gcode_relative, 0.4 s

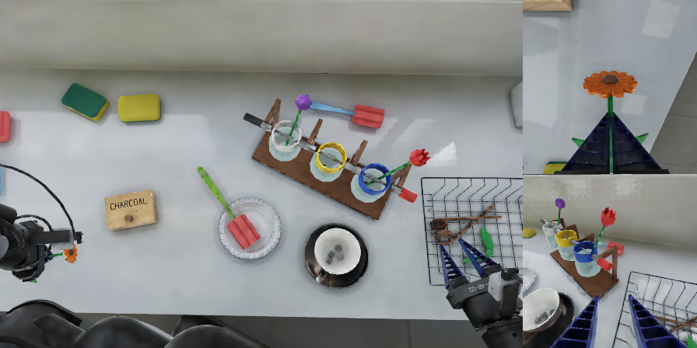R 432 -299 216, 67 65 -34, 70 -72 1, 39. L 32 469 68, -2 -7 -100, -78 -62 6, 5. Camera 196 3 1002, 24 12 -96, 45 -89 0

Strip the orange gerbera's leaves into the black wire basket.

T1 G91 G1 X0.0 Y0.0 Z0.0 A0.0 B0.0 C0.0 S39.8
T2 G91 G1 X66.8 Y-61.1 Z40.3 A-9.7 B-3.1 C13.5 S0.0
